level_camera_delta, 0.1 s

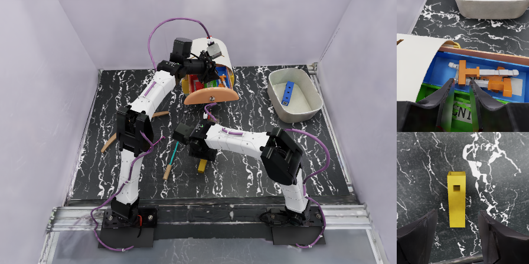R -2 881 406, 12 91 40, 96 -1 -27, 51. L 54 722 688, 87 38 31, 30 8 -95, 21. Camera 951, -2 86 50, 100 3 0

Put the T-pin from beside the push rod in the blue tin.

R498534498500500500501 L500500501499500500501
